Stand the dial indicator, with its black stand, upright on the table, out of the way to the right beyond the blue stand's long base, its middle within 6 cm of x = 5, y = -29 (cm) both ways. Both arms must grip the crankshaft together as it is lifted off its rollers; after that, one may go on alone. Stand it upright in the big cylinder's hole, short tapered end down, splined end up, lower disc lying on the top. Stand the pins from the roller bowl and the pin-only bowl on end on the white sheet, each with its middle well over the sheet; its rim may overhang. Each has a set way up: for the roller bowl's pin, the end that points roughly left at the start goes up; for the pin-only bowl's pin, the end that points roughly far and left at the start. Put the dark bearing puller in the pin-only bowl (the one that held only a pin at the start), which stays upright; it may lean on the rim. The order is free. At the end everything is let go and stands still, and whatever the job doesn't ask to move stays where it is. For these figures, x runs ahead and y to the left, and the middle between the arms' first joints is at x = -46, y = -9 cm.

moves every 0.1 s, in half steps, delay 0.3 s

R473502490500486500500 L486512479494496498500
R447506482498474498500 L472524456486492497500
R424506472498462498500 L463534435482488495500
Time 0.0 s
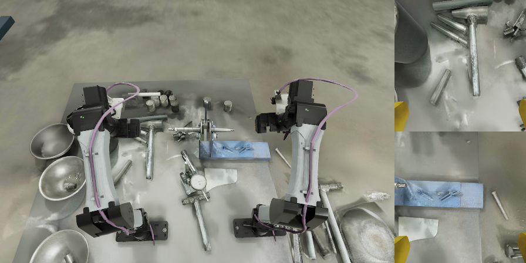C556 R567667365497587550600501504094 L431668362498587549600501503095

R417502463500458498500 L466534423480490494500
R419502457502458500488 L473534419481492492500
R419506455500458502488 L474534422481494492500
R419506455500458502485 L476536422479494490493
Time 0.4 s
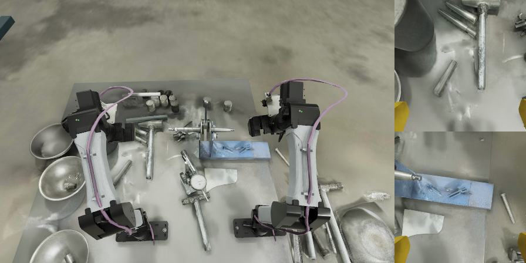C556 R557668363490587548598500520094 L424673355494591542599500512095

R417506457498458504491 L478536422479494490493
R417508457498456504487 L480536422481494490491
R419508457498458504491 L481536420481494490494
R419508455500458506487 L480534422481494490492
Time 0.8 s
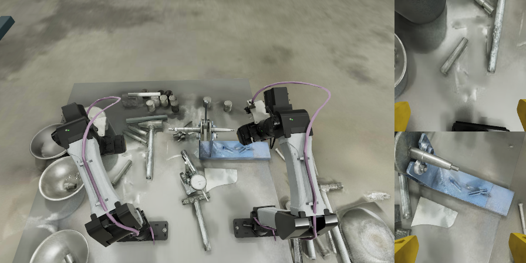C556 R544669358480587546591499541075 L416678343493595532598500521088

R419506455500458506491 L480534424481494492495
R421504457501458506486 L482536424481494492492
R419504461501458508491 L480536422481494492494
R421504461501458508489 L479534420480494494492
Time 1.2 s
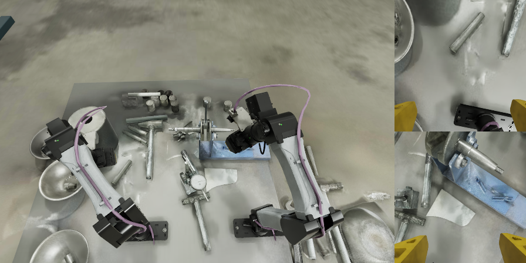C556 R531671352470587538579501561058 L410684332494597522595499530078

R421504461503458508493 L477534420478494494495
R419506463503458508500 L478534422479494492492
R417510463503458506500 L476534424481494492494
R416512467503458506500 L474536426481494490492
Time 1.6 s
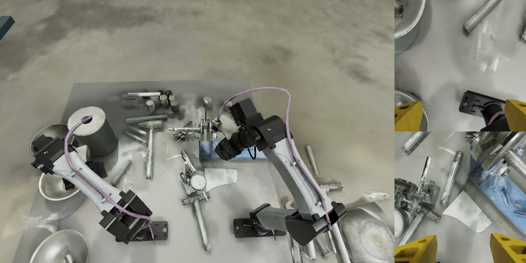C556 R518672345460587530563502577043 L405690320495599513592499539068

R416514469503458506500 L474538426481494488495
R418520471505460506500 L474538428483494489492
R418524473505460506500 L474538428485494489494
R443516481505472506500 L474538428487494489492
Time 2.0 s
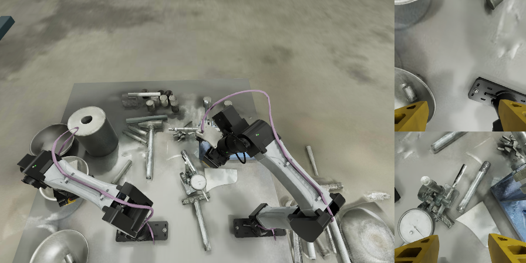C556 R505675340453586522545502589043 L399695308498600504588500547058

R466504493503484506500 L474538428489494491495
R484496499504492504500 L476540428493494491500
R490494497502494504500 L476538428495494492500
R492496495 L476538430497494492500
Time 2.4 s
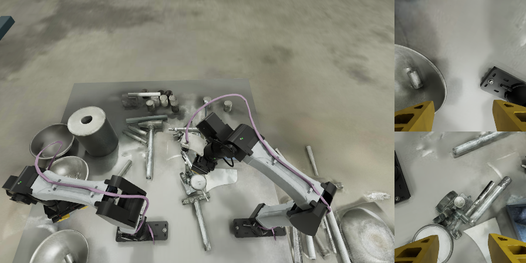C556 R496679336449585516531500595043 L393701297502600497584500554048

R494498496 L474538432499494494500
R494498496 L476540432500494494500
R496498496 L475540434500494496500
R498500498 L486528457
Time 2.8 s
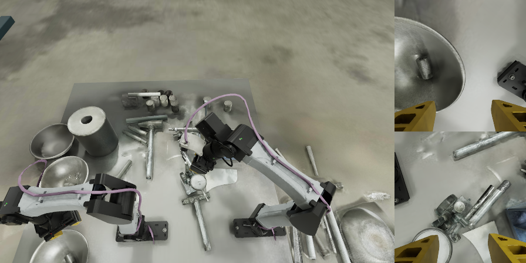C556 R495678337448584516529500596043 L388707285504600495579500561048

R498500498 L489528463502500498500
L491526465504500498500
L493530463
L498524478504500496500
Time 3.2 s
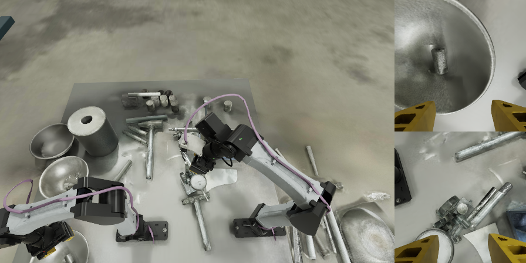C556 R495678336447584515528500596043 L384712275503600495576501565048

L499522488504502496500
L501520492506500497500
L503524490506500497500
L505524490506500495500
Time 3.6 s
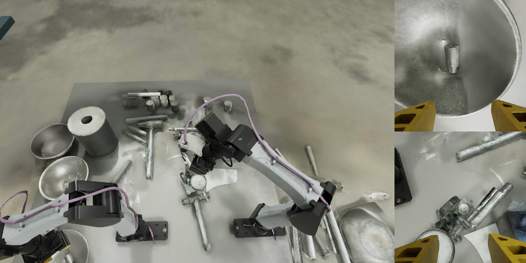C556 R495678336447584515528500596043 L381715270502600495574502567048

L506522495506500495500
L504520496506500497500
L504520496506500497500
L506520499508500495500
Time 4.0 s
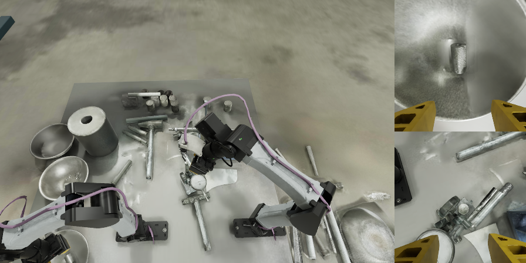C556 R495678336447584515528500596043 L380717267501600495573503568048

L506516502508500495500
L509512507508502495500
L511508511508502495500
L513508511508502495500
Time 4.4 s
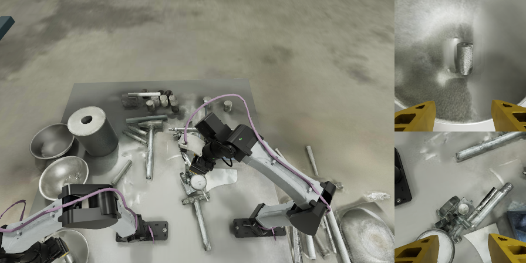C556 R495678336447584515528500596043 L380719265500600495573503569048

L513506511509502493500
L513506511509502493500
L511506511506502495500
L511504509504500494500
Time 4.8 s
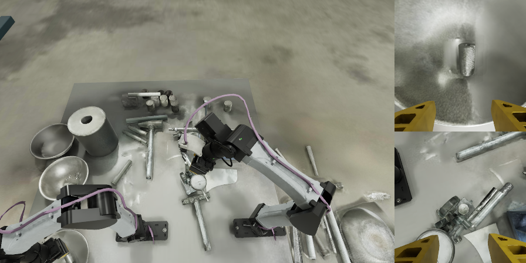C556 R495678336447584515528500596043 L379720265500600495573503568048

L510502505
L506500502
hold
hold
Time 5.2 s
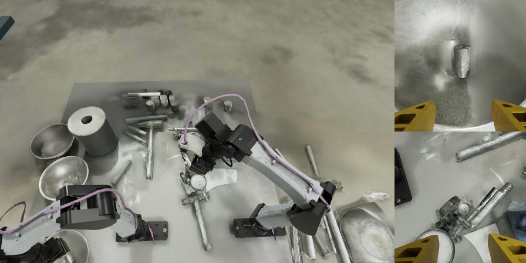C556 R495678336447584515528500596043 L380720266502600497573500568048

hold
hold
hold
L490522497500496504500
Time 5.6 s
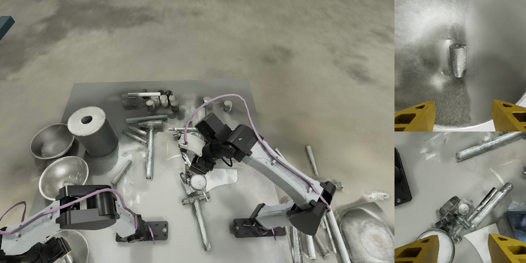C556 R495678336447584515528500596043 L381721266503600498573499568048

L482546497501492508500
R489520509502502502500 L480568498501492508500
R476538518 L478574496501490510500
R468558519 L476570496499492510500
R464562519 L476568494499494510500
R467552515 L478558494497494510500
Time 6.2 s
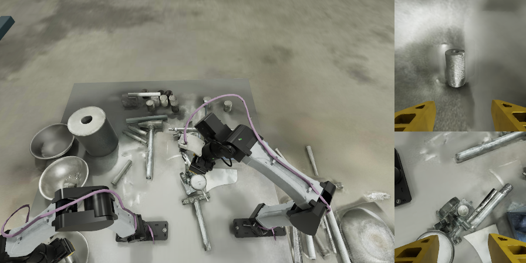C556 R494680337447583515528500596043 L382729267505600500572497569048

R471540516 L482548495497496510500
R477526514504502502500 L482534495497496510500
R483520513 L484526497497496508500
R491514509 L486516497500496506500
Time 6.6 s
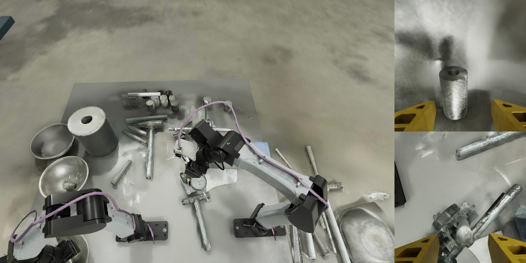C556 R489690338448584514527501596043 L381740267504600501571496570048

R498510506 L490510497
R500506502 L490504497
R502506502 L492502497
R502508502 L494502500
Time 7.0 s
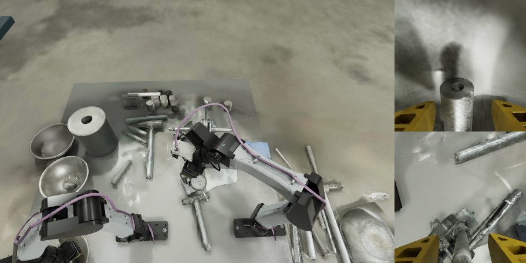C556 R487692339447583515527500596043 L380743267503600500571498571048

R502508502 L494502500
R502506500 L494502500
R502504500
R502502500498502500460 L500502500500500500466
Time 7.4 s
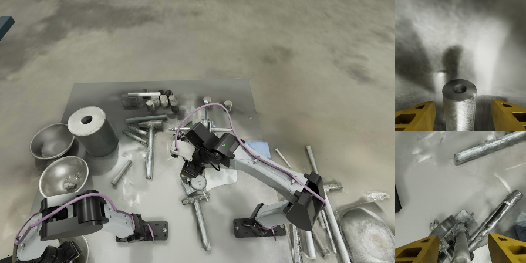C556 R487692339447583516527500596043 L380743267502600500570499571048

R500502500498500500460 L502502500500500500466
R500502500498500500482 L502502500500500500483
R502502502500502500489 L502502500500500500489
R500500500500500500489 L502502500500500500489
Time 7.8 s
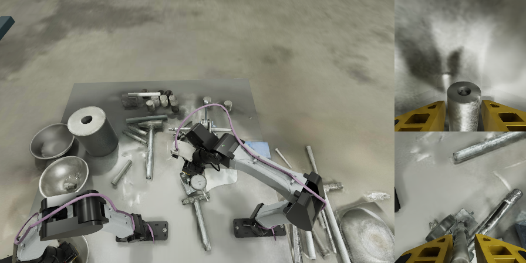C556 R487693339447584515528500596012 L379743266501600500570499572025

R500500500500500500489 L502502500500500500489
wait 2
R500492500 L502492500
R500482500 L502482500
R502460500 L502456500
R502436500 L502430500
R504414498 L502404500
R506392497503500506490 L492388497
R502394494507498513490 L494400498
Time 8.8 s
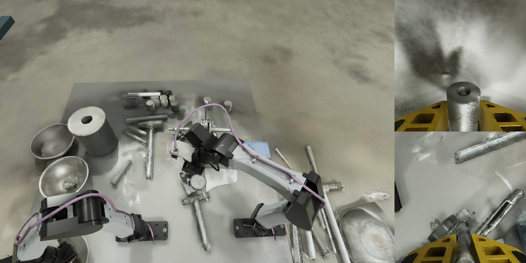C556 R486693339450585514528501596012 L380742267503600501570497572025

R494398498510498521490 L502422500
R482402501514496527490 L508442503
R478406502514496529490 L506450502
R478406502513496531490 L498450500
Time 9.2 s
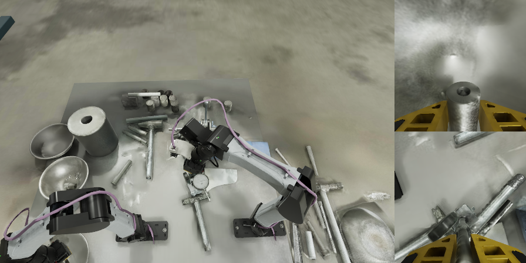C556 R490691338459591511529502596012 L379730266501600500570499572025

R478406504513496531490 L494448498498502506490
R476408504513496531490 L492446497497502508490
R476416504513496531490 L492448497497502508490
R478430504514496527490 L492454497497500508490
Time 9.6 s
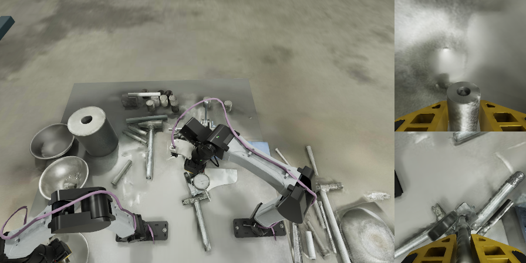C556 R490690338460591510529502596012 L380727267504600501570496572025

R480450504510496523490 L492460497498500506490
R481470506507498515490 L492464497496502506490
R481488510505498508490 L492464497495502508490
R483496513505500506490 L492466497495500508490
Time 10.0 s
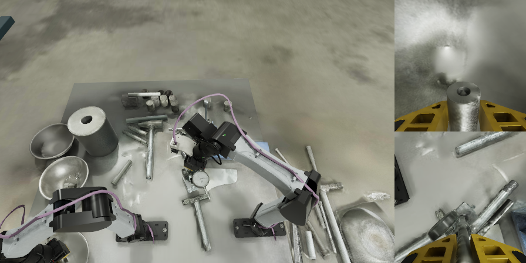C556 R489681337452587513528501596012 L380725267504600502570496572025

R485496513506500504490 L492466497495500508490
R487498511506500504490 L492470497495500508490
R489500509 L496482498
R493502507 L500494498
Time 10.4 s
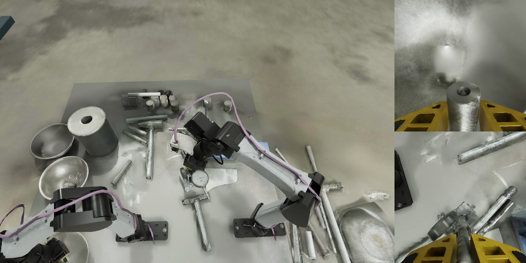C556 R489679337449585513528501596012 L380723267503600501570497572025

R496504504
R500506502
R500508502
R502508502
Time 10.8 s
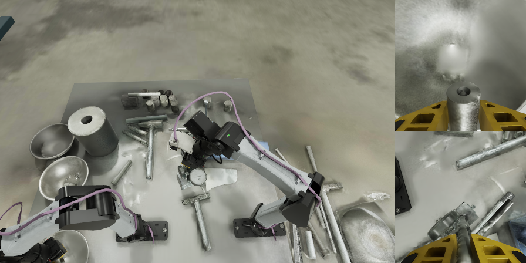C556 R487678339447584515528500596012 L380721267501600500569499572025

R500508500
R502508502
R502508502
R502508502
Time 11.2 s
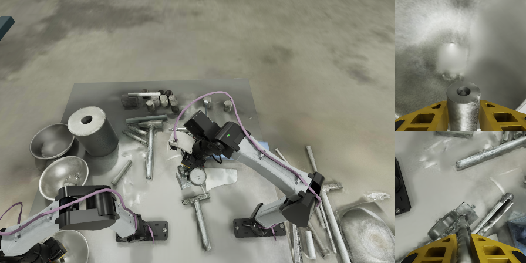C556 R487678339447583515527500596012 L380721266501600500569500572025

R500506500
R502506500
R502504500
R502504500
R500504500
R502504500
hold
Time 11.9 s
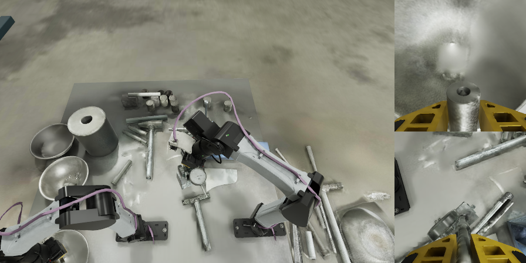C556 R487679339448584515528500596012 L379721266501600499569500572025

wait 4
R528496506500508500490 L512498525493504491490
R555492513500516500490 L524494550483506487490
R581488517500524500490 L538490571477508482490
R597478512502528500490 L556488575473504482490
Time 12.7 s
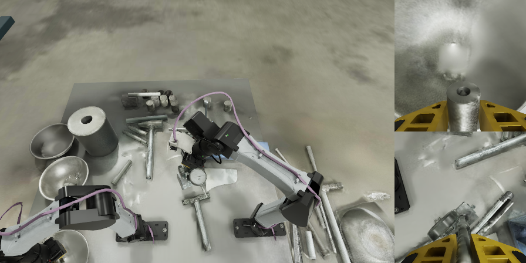C556 R487679339448584515528500596012 L379721266501600498570501572025

R602470504502528502490 L569486566471500484490
R602472498500526502490 L571486560469500485490
R601482496496524500490 L572490556471500488490
R597490494494522498490 L572490554471500490490
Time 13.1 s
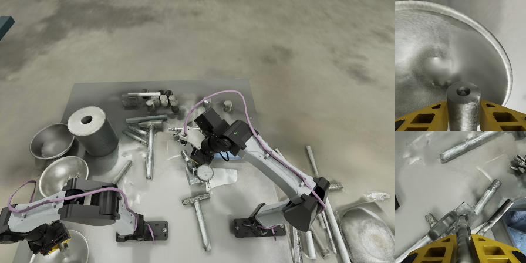C556 R499679345451584524542499591012 L382719281506599487576504564025

R591494491492520497490 L574492552472502494490
R587494487492520499490 L574492550474502498490
R585492487492518501490 L574492546478502500490
R581490487494518503490 L571492544482502503490
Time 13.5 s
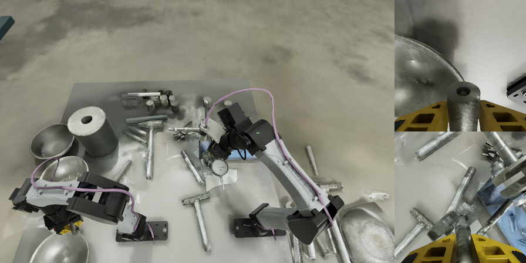C556 R515676349456583533557497582012 L389718294507597475581509558025

R579490490494518503490 L571492542485502507490
R575488492494518503490 L571492542487502509490
R568486500494518505490 L571494540491502511490
R562482507496518506490 L567494540495502512490
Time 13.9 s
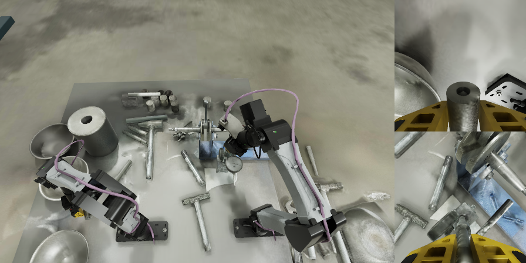C556 R530674352463584540570497571012 L398717306501595469585515550024

R553478518495520508490 L567498538499502514490
R545476534497520508490 L565498539503502514490
R534478549497522510490 L565500539509500515490
R529480559499524510490 L563502541513500515490
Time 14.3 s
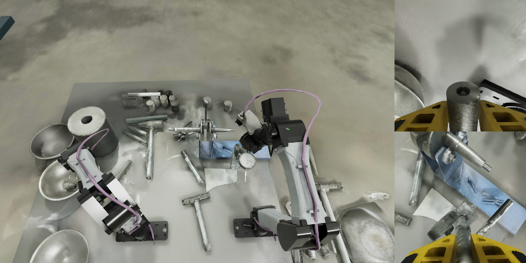C556 R544674356471585545581496559012 L407716317491595470588521543024

R520478570501528510490 L563504543517500515490
R518476578503532508490 L560506547521500518490
R513474585503534506490 L558506547525500516490
R511474589506536504490 L556508549527500518490
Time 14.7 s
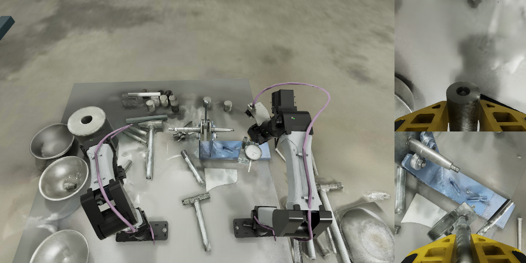C556 R550674365476586546588499548012 L418716327481596478589526538024

R507476591506538502490 L554508549531500519490
R499476588506536502490 L554508551533500519490
R495474586506536504490 L550508548537498519490
R497472586506536502490 L550506550541498519490
